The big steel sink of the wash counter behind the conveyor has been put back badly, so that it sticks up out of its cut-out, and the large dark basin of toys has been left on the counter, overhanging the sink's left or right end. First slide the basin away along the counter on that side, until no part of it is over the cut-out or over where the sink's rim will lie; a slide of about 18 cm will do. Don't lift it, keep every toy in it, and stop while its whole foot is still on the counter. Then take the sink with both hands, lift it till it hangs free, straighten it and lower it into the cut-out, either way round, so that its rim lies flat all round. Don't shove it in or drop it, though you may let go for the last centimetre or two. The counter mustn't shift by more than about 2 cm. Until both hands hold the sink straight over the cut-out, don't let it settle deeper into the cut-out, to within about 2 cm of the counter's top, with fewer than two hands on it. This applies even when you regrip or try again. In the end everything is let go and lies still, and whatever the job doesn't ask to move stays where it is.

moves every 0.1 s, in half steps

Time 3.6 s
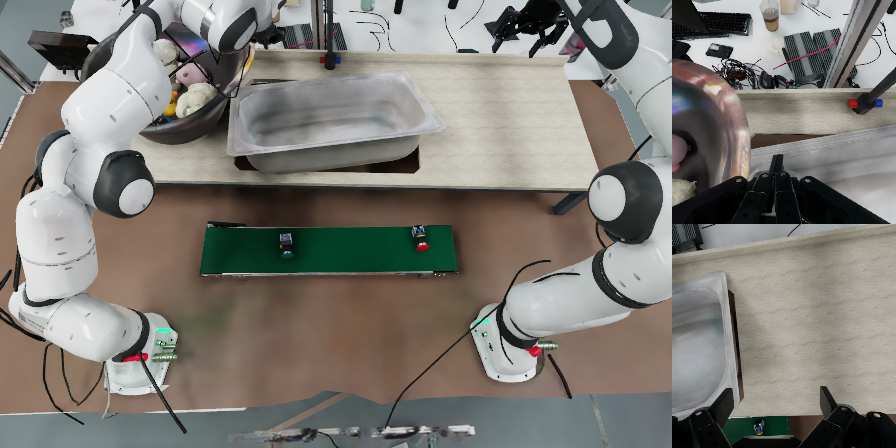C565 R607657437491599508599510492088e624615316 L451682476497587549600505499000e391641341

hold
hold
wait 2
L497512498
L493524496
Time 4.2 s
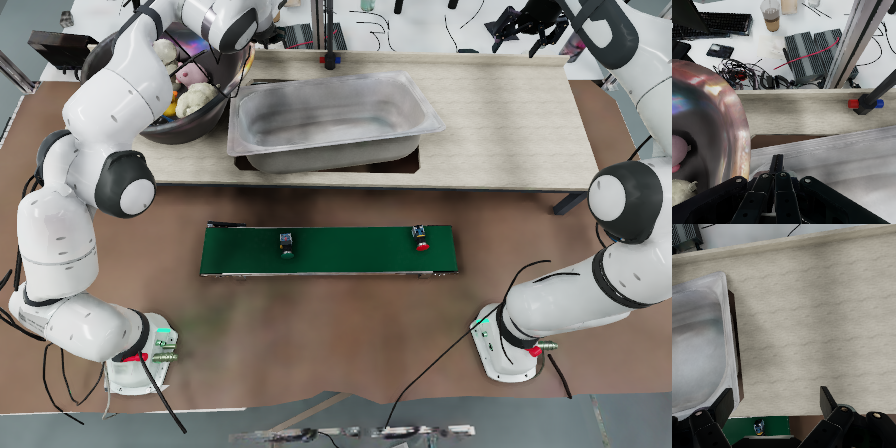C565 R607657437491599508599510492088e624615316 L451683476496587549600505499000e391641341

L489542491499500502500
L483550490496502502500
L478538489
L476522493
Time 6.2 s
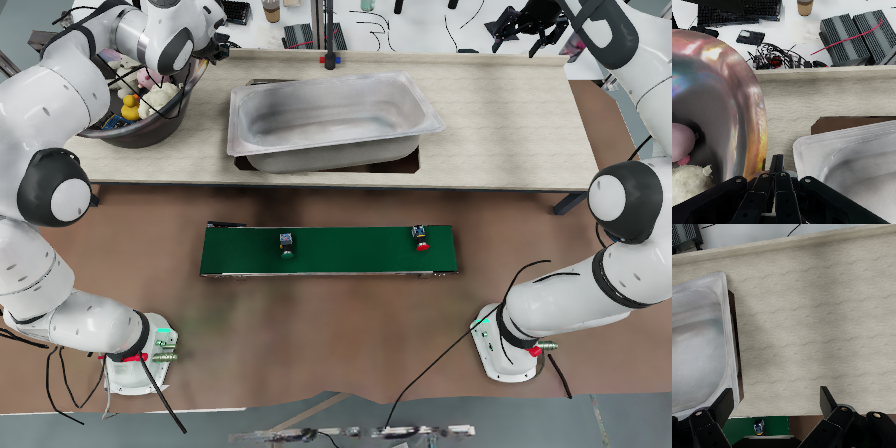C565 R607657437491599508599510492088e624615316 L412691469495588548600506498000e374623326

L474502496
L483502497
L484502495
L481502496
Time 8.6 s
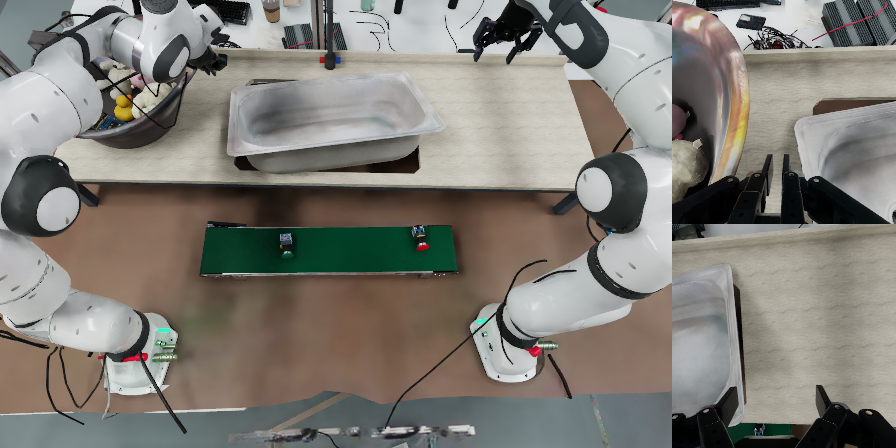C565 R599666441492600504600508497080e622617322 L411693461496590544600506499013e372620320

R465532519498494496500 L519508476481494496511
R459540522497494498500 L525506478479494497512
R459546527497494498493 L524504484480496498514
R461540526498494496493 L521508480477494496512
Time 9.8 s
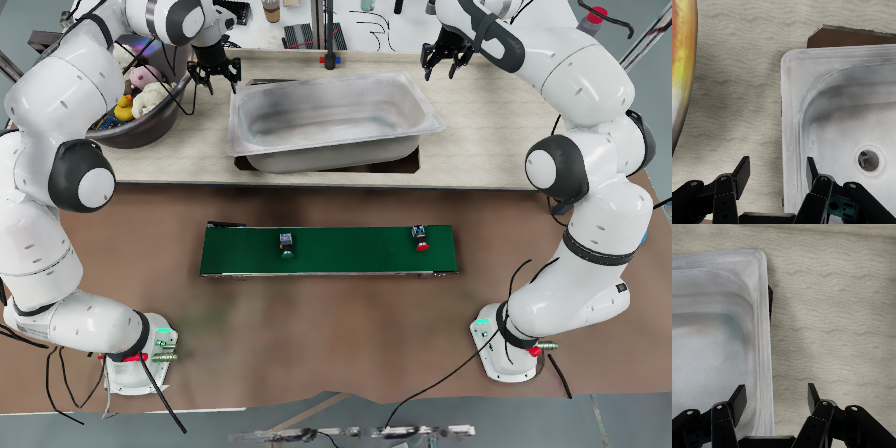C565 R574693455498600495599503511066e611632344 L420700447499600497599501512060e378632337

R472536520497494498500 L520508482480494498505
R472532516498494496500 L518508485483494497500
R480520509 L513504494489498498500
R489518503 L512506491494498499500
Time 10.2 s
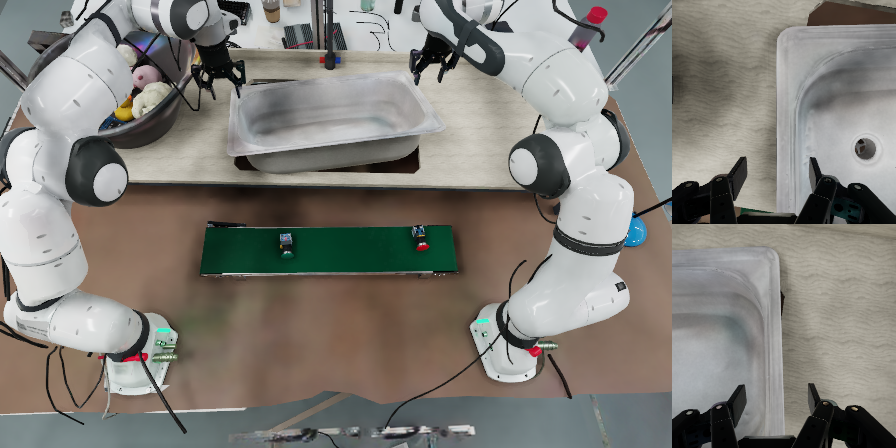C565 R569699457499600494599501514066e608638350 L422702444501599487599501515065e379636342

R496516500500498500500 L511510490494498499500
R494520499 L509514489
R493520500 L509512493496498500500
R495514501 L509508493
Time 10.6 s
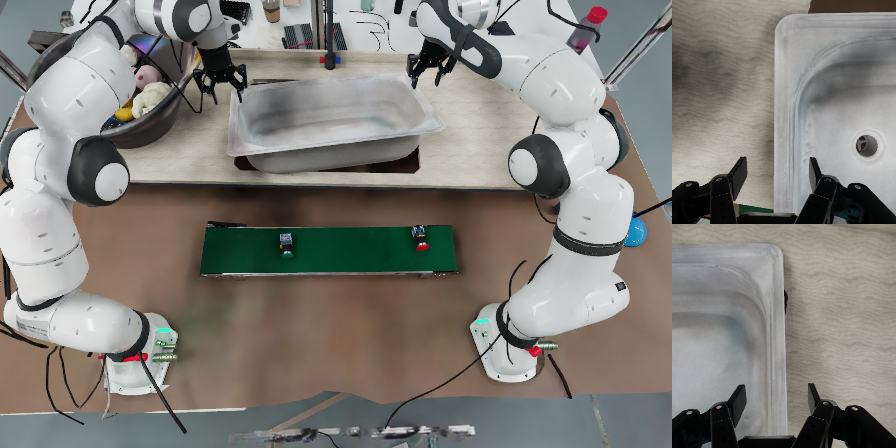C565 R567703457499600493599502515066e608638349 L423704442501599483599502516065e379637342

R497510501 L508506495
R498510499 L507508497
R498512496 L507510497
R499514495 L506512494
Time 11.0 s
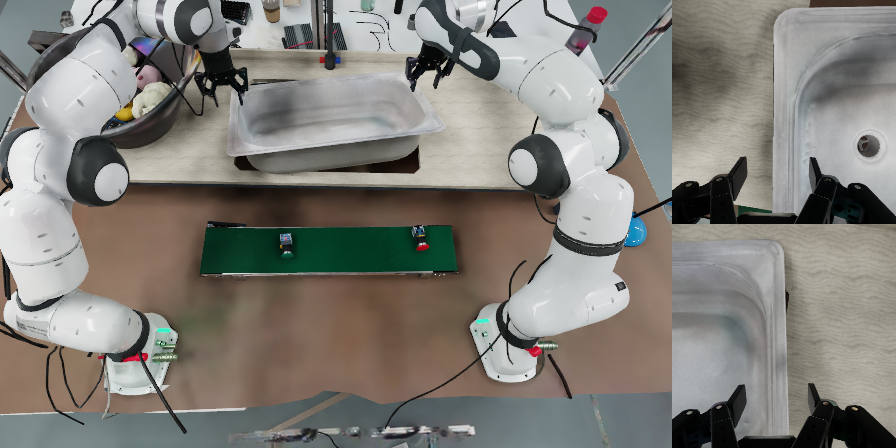C565 R567705457499600493599502515066e608638349 L423706441501598483599502516065e379637342

R500506496 L507506497
L505500499
L504498500
L505498499
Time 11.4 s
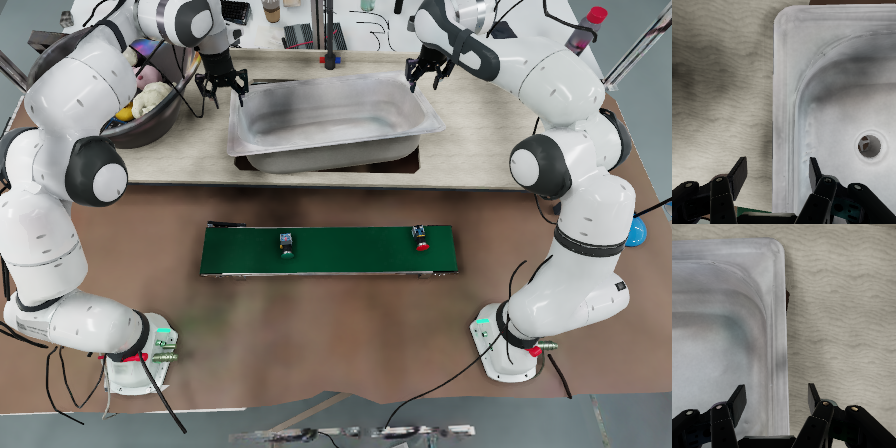C565 R567706457499600494599502515066e608637349 L423707441501598483599502516065e379636341

L505498499
L505498499
hold
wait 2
R499508497498498499500 L503508499
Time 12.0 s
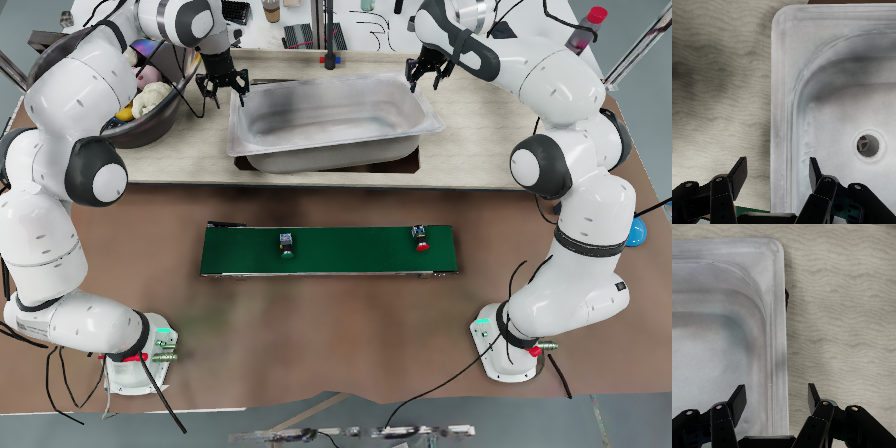C565 R567706457500600493599501515066e608637349 L424707441501599483599501516065e379636341

R499514495 L502516497
R500522493 L504528493
R499522495 L503528490
R500518493 L503524490
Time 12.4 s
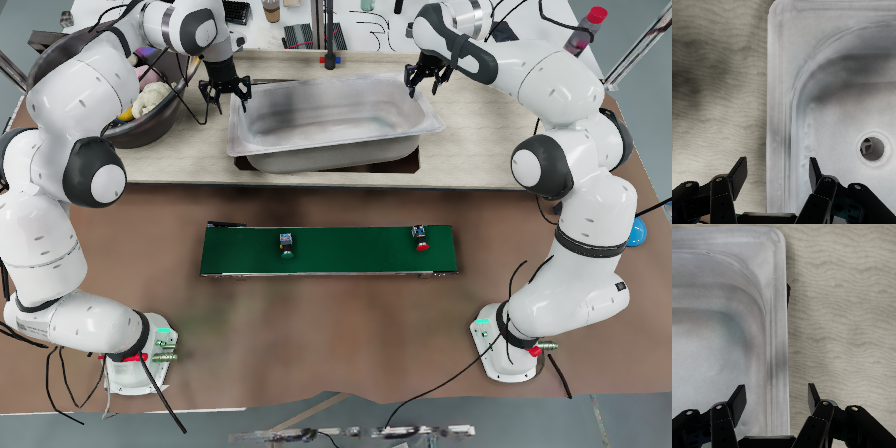C565 R567710455500600493599501516066e608637348 L425712439501598483599502516065e379635341

R500508496 L501512494
R501508498 L502508497
R501510498 L502508497
R500516496 L502512497
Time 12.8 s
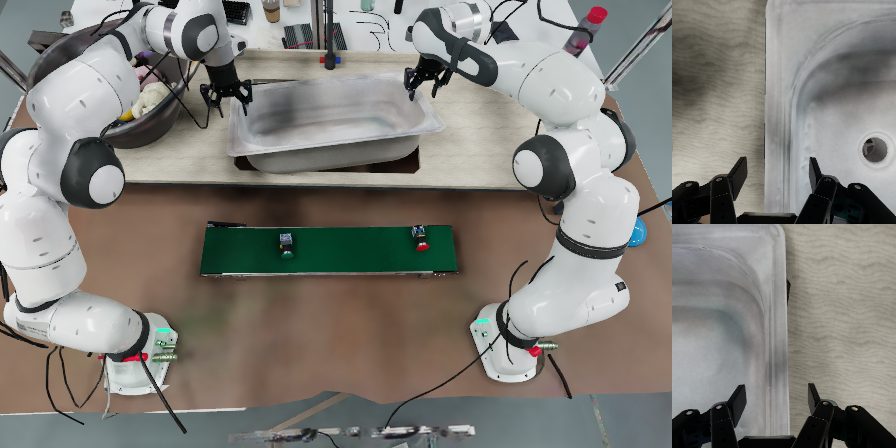C565 R567712454500600493599501516066e608636347 L425714438501598483599502516065e379635340

R500514496 L502510497
R500510496
R499510497
R499506497500500500460 L500498500498500499460
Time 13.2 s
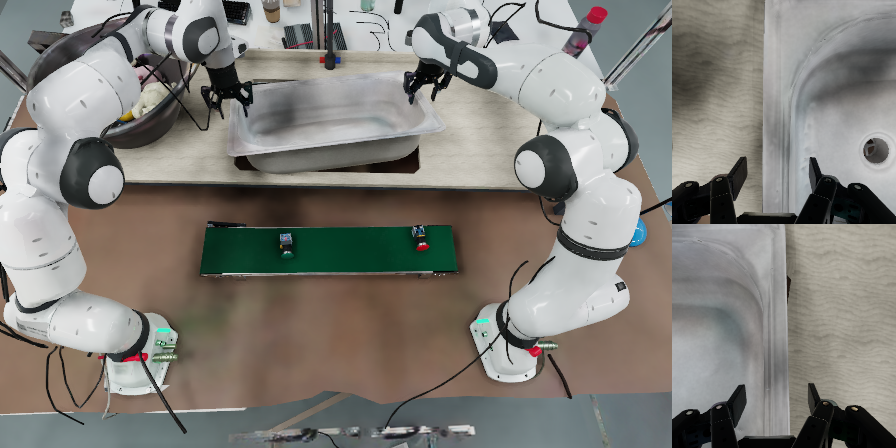C565 R567714453500600493599501516065e609635347 L425715438501599483599501516063e379634340

R500504500500500500460 L500500500498500499460
R500500500500500500460 L499500502500500500460
R500500500500500500460 L499500502500500500460
R500500500500500500460 L500500500500500500460
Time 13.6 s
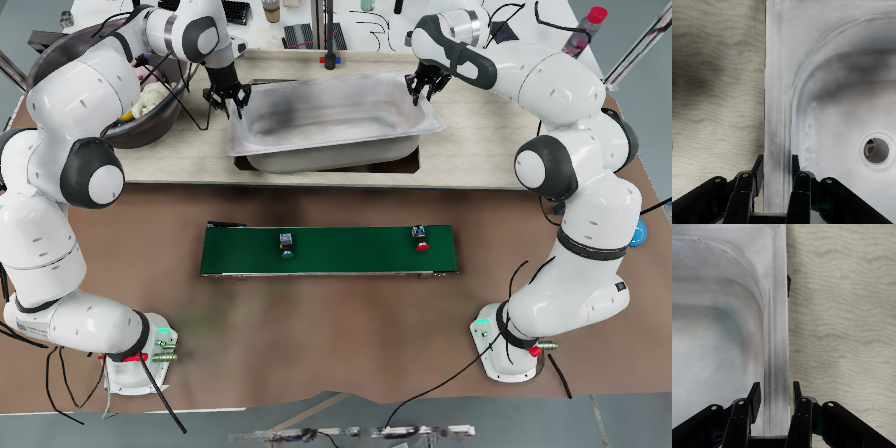C565 R567715453500600493599501516033e609635347 L425715438502598483599501516030e379635340

R500500500500500500464 L501500498500500500470
R500500500500500500469 L501500498500500500470
R500500500500500500469 L501500498500500500470
R500492500500500500469 L501492498
R500484500 L501484498
R499466497503502502490 L501468503502502501490
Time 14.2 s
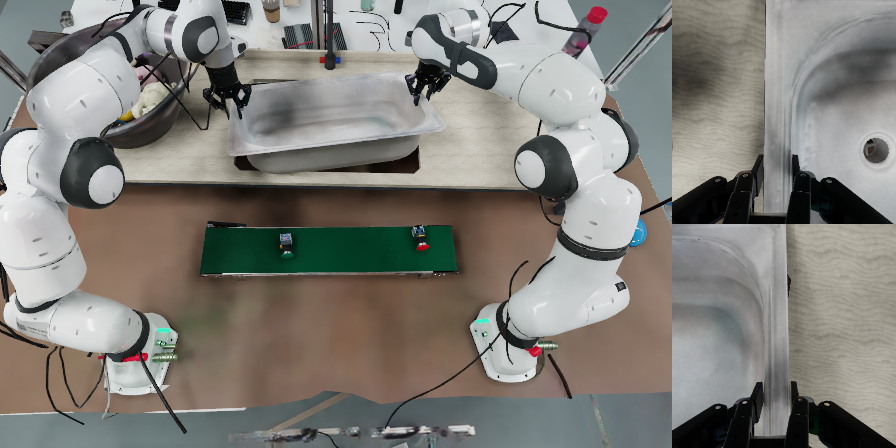C565 R567714453500600493599501516031e609634345 L425714438502598483599501516030e379634339

R500448493506504501490 L499452509504504500490
R500442481515508502490 L496448519513508501490
R497448473521510501490 L495454525521512501490
R496460463528514500490 L494462534527514502490
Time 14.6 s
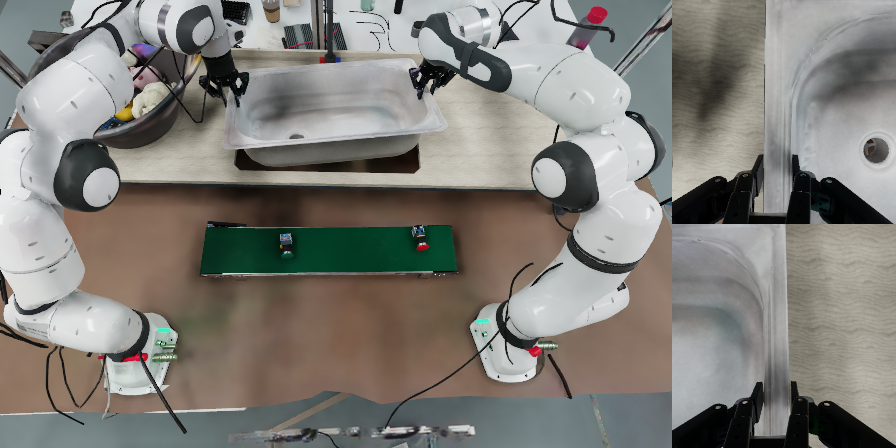C565 R568704449499600503600500510030e611626335 L425706443501600494599500510030e378632337

R497464459531514500490 L497462536530516501490
R496470463531514500490 L499462537530514501490
R497472466528512500490 L499462532527514502490
R496480479518508501490 L498472522518508501490
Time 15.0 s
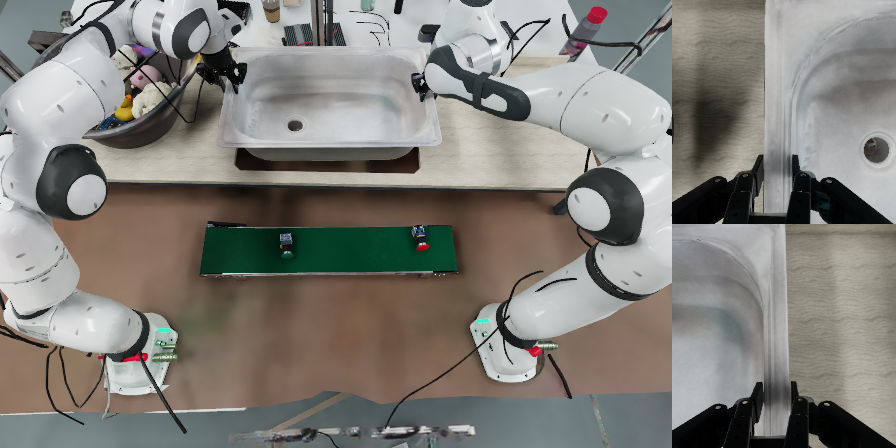C565 R567699442500597522600500500030e615617319 L425700450500599512600500500030e377627331

R497486489513504501490 L501480514512506500490
R497490498507502500490 L499486509507502500490
R497490501 L499486509506502501490
R497490501 L499488502
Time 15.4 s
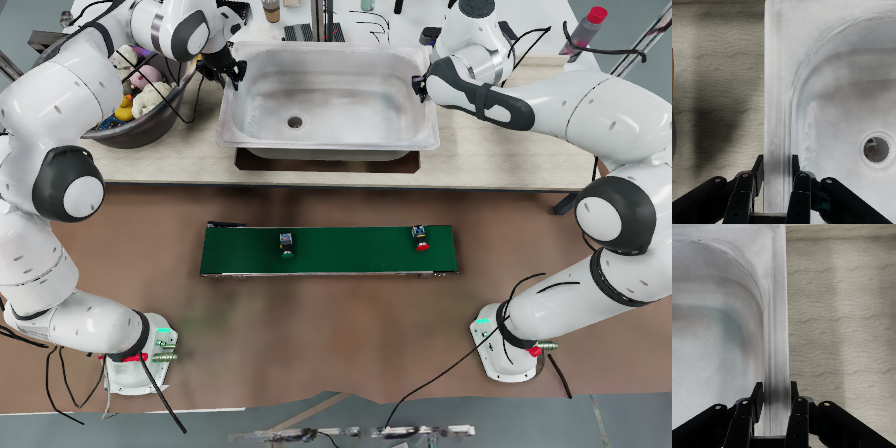C565 R567698441501596526600500498030e616616315 L425699452501599516600500498030e377627330

R497492501 L500490500
R496492502 L500490500
R496490502 L499490502
R499492502 L499492502
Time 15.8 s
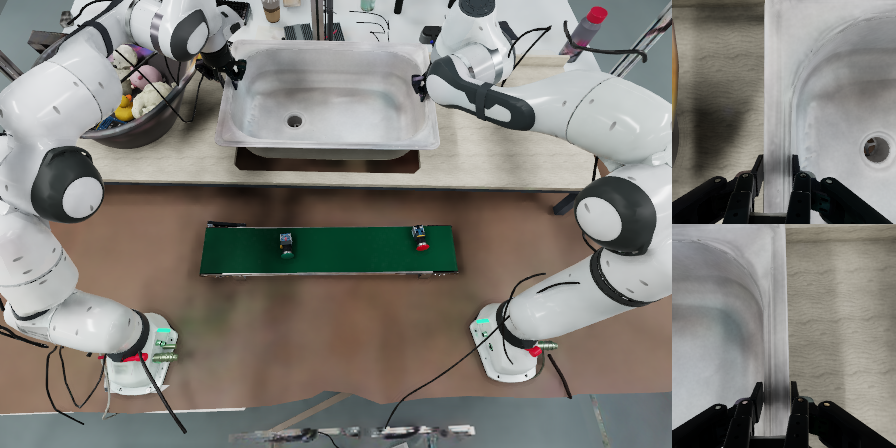C565 R567697441501596527600500498030e616616315 L424698452500599516600500498030e377626330

hold
hold
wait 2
R499512502 L500512500
R499526502 L500524500
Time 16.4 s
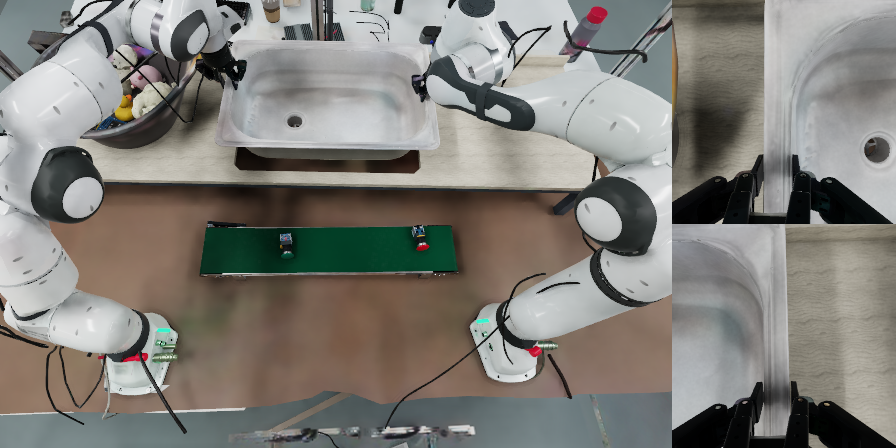C565 R567697441501596527600500498030e616616315 L424698452500599516600500498030e377626330

R499552502 L502552501
R498570503 L501568503
R498554503 L502552501
R498550503 L500550500
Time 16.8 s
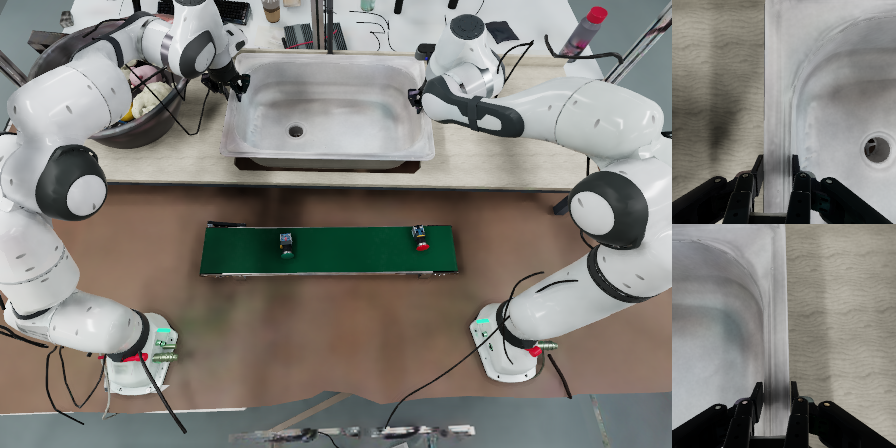C565 R567710441501596526600499498031e615617318 L424710452500599516600501498030e377627331

R498548503 L500548500
R499558502 L500556500
R498552503 L501550503
R500534504 L502532501
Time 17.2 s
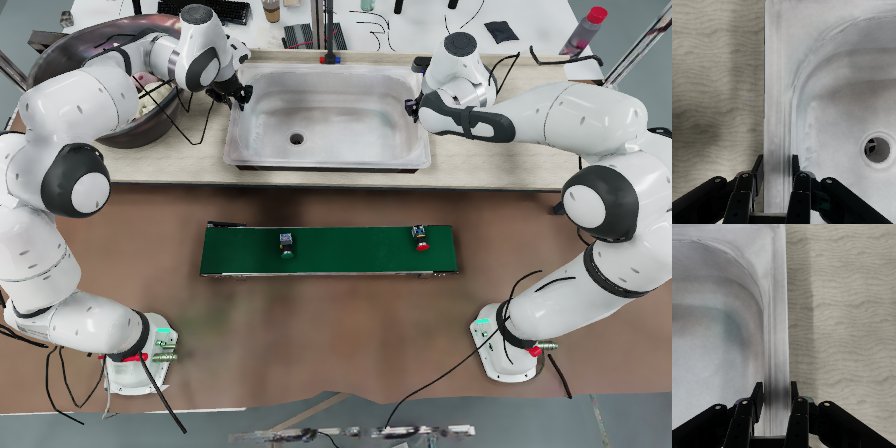C565 R567720441501596527600499498031e614618321 L424721452500599516600501498030e378629333

R499524502 L503524499
R499526502 L503524499
R498516503 L502514501
R499512502 L502510501
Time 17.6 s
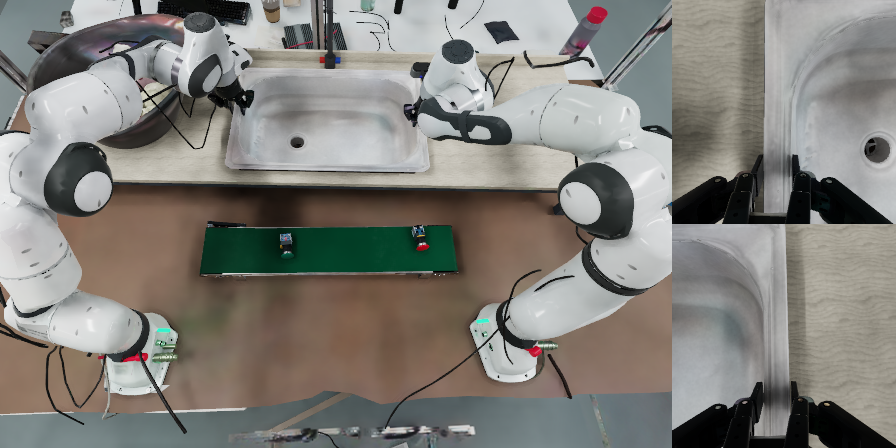C565 R567725441501596527600499498031e614619323 L424725452500599516600501498030e378629334

R499510502 L503510499
R499516502 L503516499
R499518502 L502518501
R499510502 L500508500
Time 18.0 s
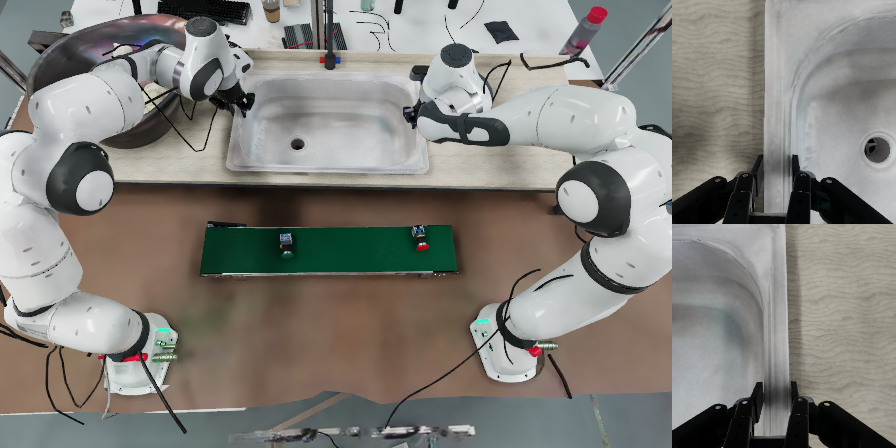C565 R567727441501596527600499498031e613619324 L424728452500599516600501498030e378630335

R497506501 L500504500
R499508502 L501506498
R499506502 L501506498
R499504502 L503504499
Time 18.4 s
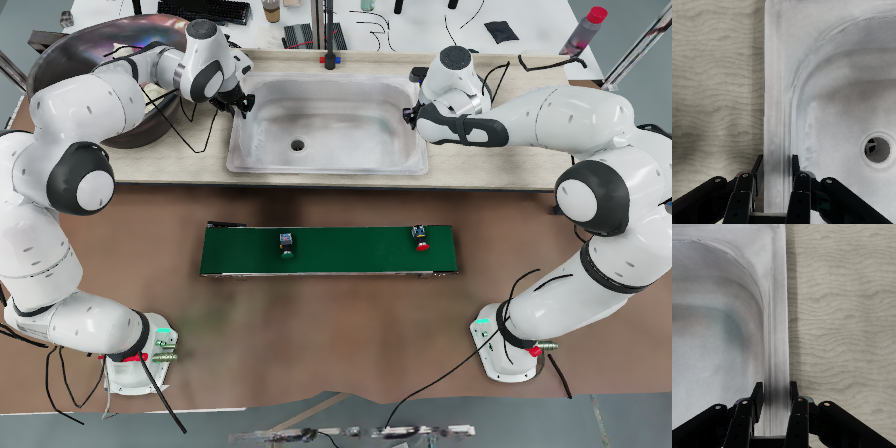C565 R567729441501596527600499498031e613619324 L424729452500599516600501498030e378630335

hold
hold
hold
R499500502499500502519 L502498501499500497519
R499500502499500502519 L502498501499500497519
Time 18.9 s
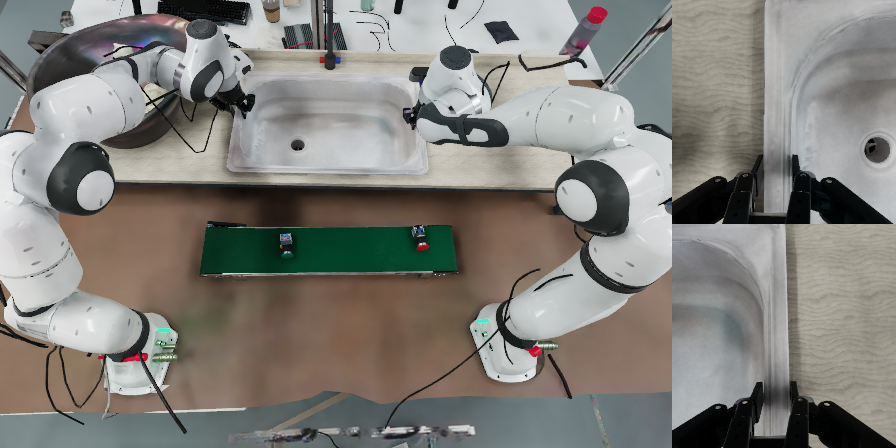C565 R567728441501596527600500498033e613619324 L425728452500599517600500498034e378630335

R497500501499500502519 L502498501498500499519
R502504497498500499513 L496506495497500501511
R506500494 L492500498
R504486500 L495486501
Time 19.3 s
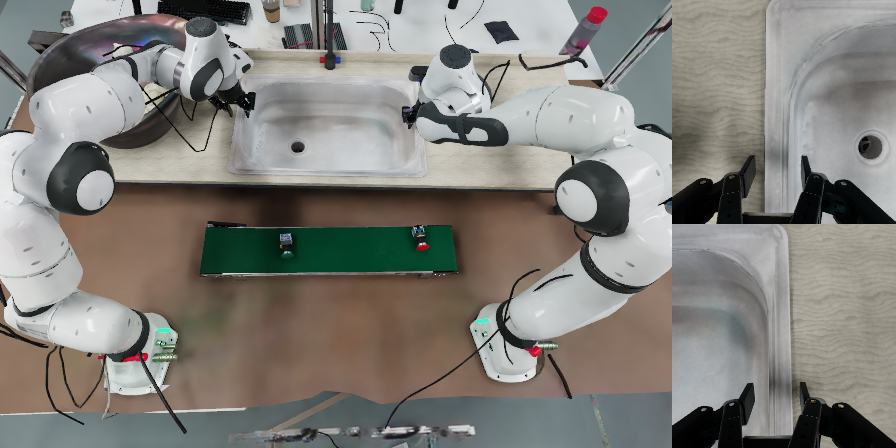C565 R566727441501596527600500498050e613619324 L425727452501599516600500498049e378630334

R504460500 L500458500
R504444498 L505442496
R502426497 L512426495
R502422497 L516422496
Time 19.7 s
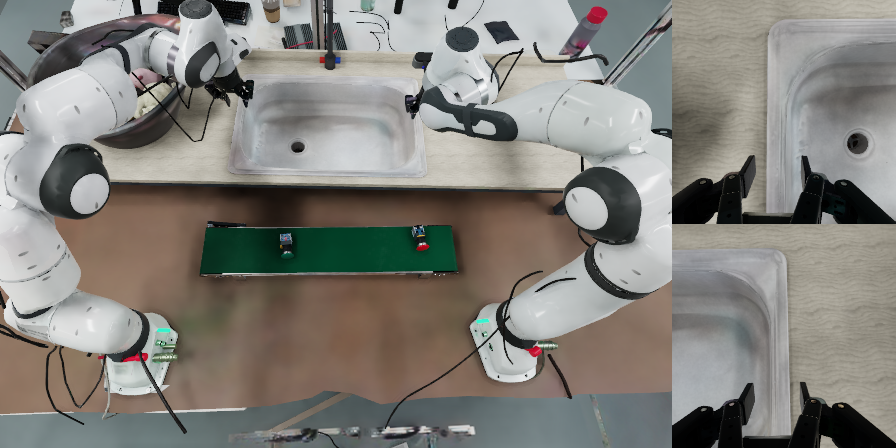C565 R567717441501596527600499498050e614618320 L426717452501599517600500498049e378628332

R501422498 L521424496
R501426498 L521426496
R501446498 L515446498
R503466499 L510464499
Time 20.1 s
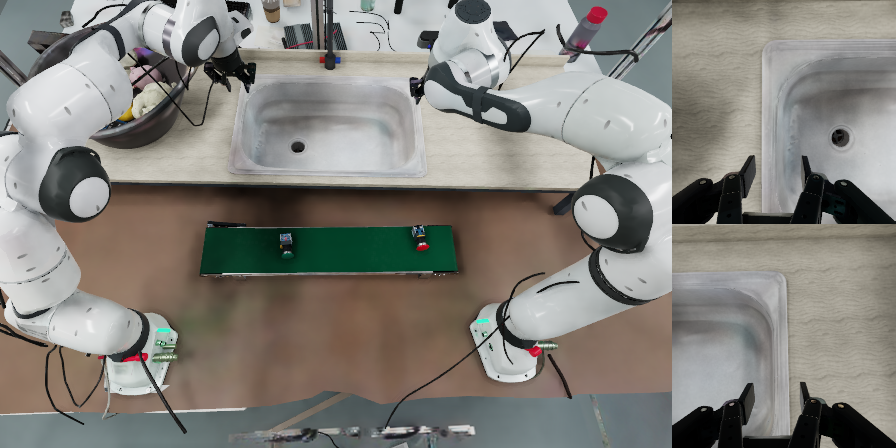C565 R567700441501596527600499498050e616616316 L430700452501599517600500498049e379628331

R503490499 L504490500
hold
L501504498
hold
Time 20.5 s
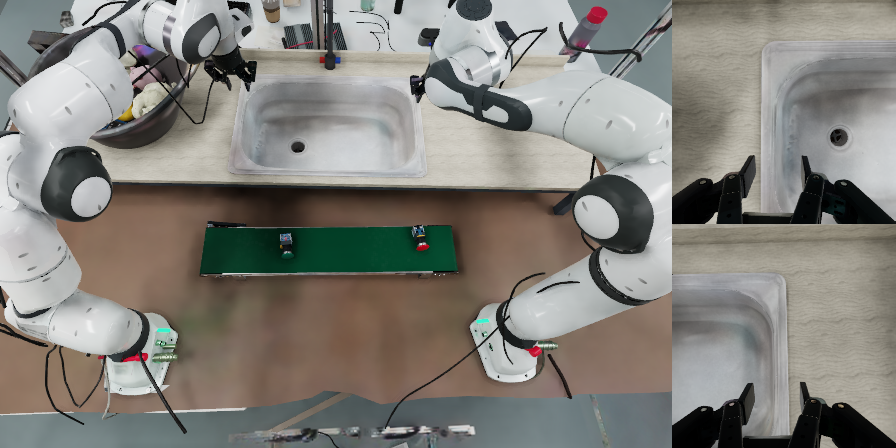C565 R567699441501596527600499498050e616616316 L431700452500599516600500498049e379628332

hold
hold
hold
hold
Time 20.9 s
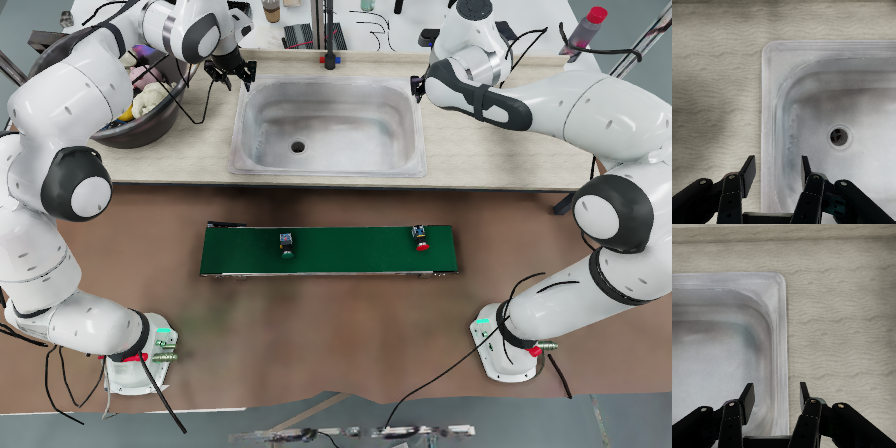C565 R567700441501596527600499498050e616616316 L431700452500599516600500498049e379628332

hold
hold
hold
hold
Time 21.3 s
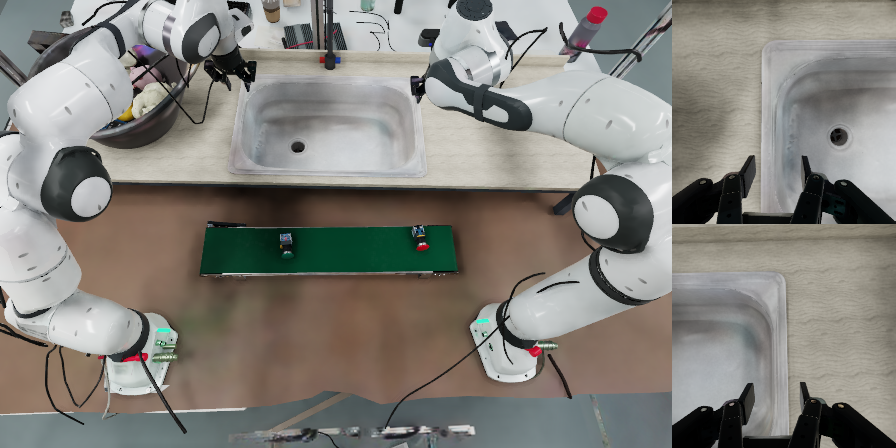C565 R567700441501596526600499498050e616616316 L431700452500599516600500498049e379628332

hold
hold
hold
hold
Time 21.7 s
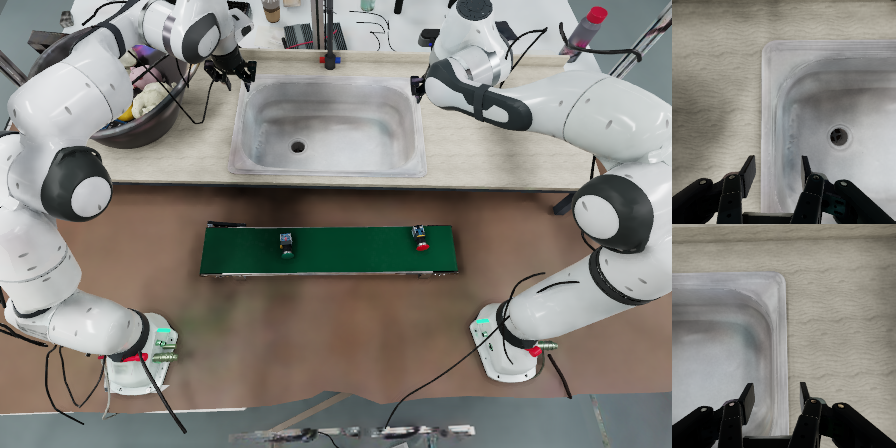C565 R567700441501596526600499498050e616616316 L431700452500599516600500498049e379628332

done
